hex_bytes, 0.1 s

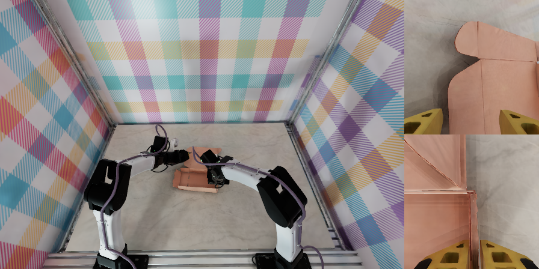R 67 824 397, 1 96 28, 100 1 -8, 6. L -101 801 510, 62 67 41, 76 -64 -11, 44. Camera 860, -1 77 64, 100 1 0

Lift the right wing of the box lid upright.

8008008007F880C7FEFFF8018047FF800800800838
